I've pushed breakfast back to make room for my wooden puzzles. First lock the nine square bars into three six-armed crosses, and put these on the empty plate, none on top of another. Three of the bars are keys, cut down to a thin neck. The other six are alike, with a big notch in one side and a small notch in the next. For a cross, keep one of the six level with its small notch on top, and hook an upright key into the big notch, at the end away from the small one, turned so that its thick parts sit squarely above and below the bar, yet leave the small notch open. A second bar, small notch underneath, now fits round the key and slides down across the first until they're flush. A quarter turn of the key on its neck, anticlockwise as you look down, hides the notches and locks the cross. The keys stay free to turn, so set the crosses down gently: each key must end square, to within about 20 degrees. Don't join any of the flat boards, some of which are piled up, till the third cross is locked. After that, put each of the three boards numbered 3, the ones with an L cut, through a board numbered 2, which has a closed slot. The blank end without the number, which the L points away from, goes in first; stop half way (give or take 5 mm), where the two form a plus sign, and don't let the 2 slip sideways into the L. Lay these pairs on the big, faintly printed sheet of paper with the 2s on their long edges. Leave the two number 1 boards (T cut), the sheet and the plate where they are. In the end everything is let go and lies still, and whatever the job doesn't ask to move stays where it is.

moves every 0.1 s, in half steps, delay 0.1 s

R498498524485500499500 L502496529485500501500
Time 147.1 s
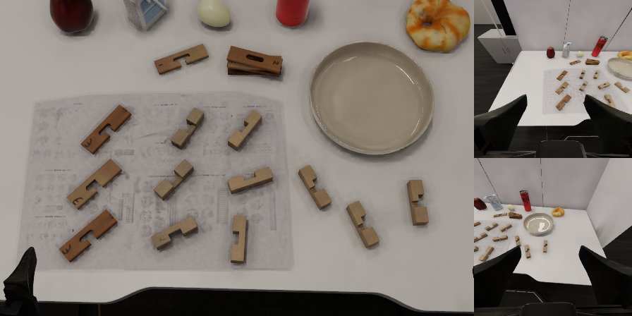C568 R585656282497546589600499504100 L435656285506556583600497495100

R498494547472500499500 L504490558471500502500
R498488547476500498500 L503486556473500503500
R497488556480500499500 L506488566475500502500
R498494565477500500500 L507498574473500503500
R498498566477500500500 L508502576473502503500
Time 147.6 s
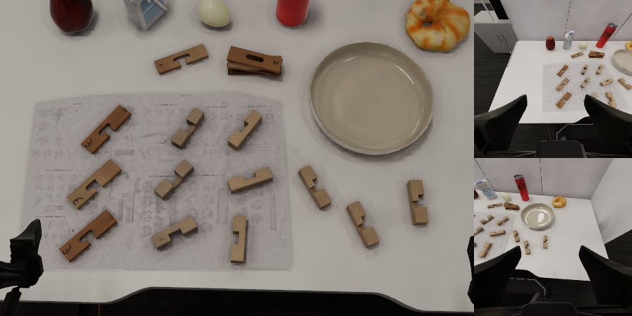C568 R585657289498562578600499504100 L435656294505571571600498495100

R510496571477506502500 L513510578472508506493
R519496572476514504500 L516516579469516509493
R528496560477522508500 L532530571470524511487
R529494547483528510500 L549540559474530511490
R528494530488526508500 L545534541482524509495
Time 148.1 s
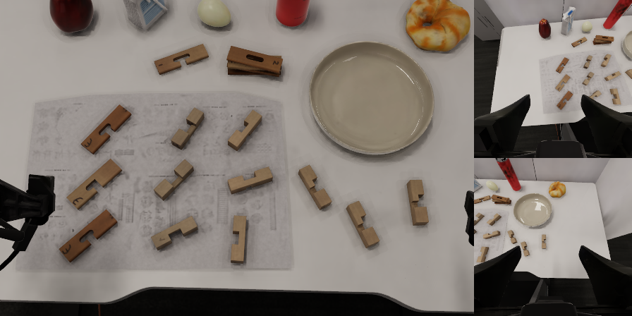C568 R587657303501577564600503494100 L441662310507587550599501483084

R520500520488524508500 L546538533486522507489
R516506515486524507500 L551542531484522508490
R512510515486526507500 L559550530484522508495
R507514514486526507495 L563552528484522508489
R503518514486526507495 L564554526484520508490
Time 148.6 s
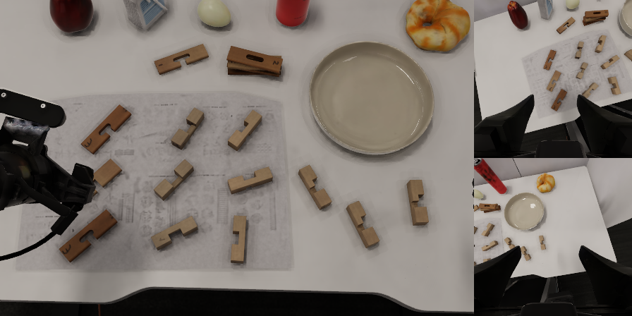C568 R590659306506583555597509476098 L451673315509593535594504467068

R498520513486526507500 L566556523484520510500
R499514509489518506500 L547538517489514506500
R496516508491518505500 L546540515489514506490
R490522508489520506500 L550548516487516507490
R486528507487524507500 L559558517486520507495
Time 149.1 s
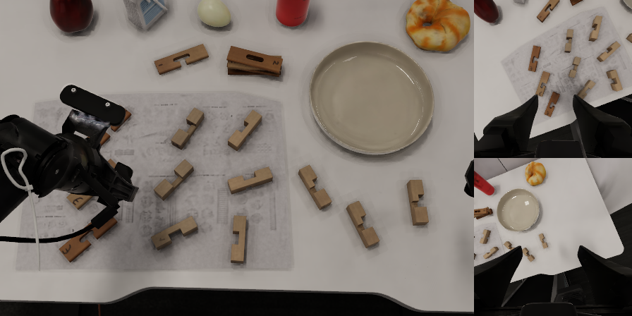C568 R588664307508588547592512462096 L462683317507597523589504455055

R491520505491518503500 L545542514489516506500
R487524505489520504500 L543546512487518507490
R479530506487522507500 L548554510486522507490
R477534506486524507500 L550560508484524508495
R468544505484530508500 L546566505477528508500
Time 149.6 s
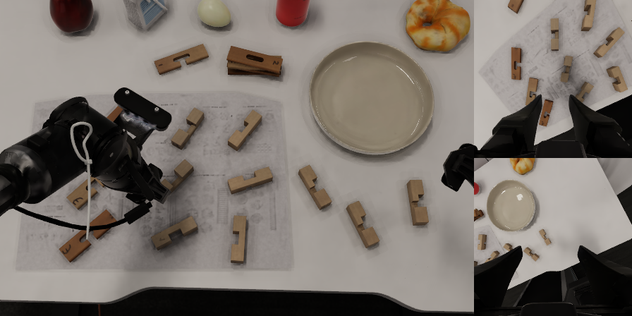C568 R584671308510593536584512447096 L471695319503599511582504443045

R459554504483534510500 L540572505474532509500
R469540503487526507500 L526552501481524507500
R467542501487526507500 L513528495489514504500
R456550503486526509500 L506508494494504502500
R462544505488524508500 L505502496
